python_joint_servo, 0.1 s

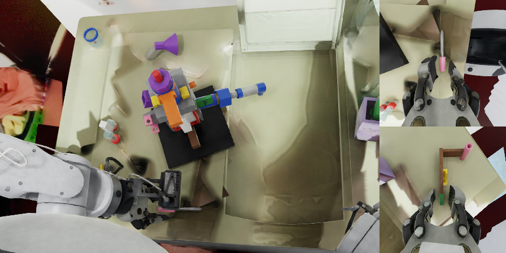R joints -78 -15 25 -115 40 54 -48, 276 -434 19, 55 -45 -71, -56 -82 9, 32. L joints 6 -58 46 -113 32 12 -22, 206 58 14, 3 -44 -90, -100 -7 0, 25. Camera 105 -205 847, 31 25 -92, 11 -97 -23
right.servo_j([-1.370, -0.261, 0.443, -2.006, 0.691, 0.941, -0.834])
right.gripper.move(0.032)
left.servo_j([0.096, -1.005, 0.800, -1.980, 0.554, 0.205, -0.377])
left.gripper.move(0.025)

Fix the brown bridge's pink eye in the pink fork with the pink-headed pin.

right.servo_j([-1.366, -0.265, 0.443, -2.006, 0.692, 0.954, -0.832])
right.gripper.move(0.000)
left.servo_j([0.097, -1.009, 0.798, -1.969, 0.546, 0.194, -0.379])
left.gripper.move(0.000)
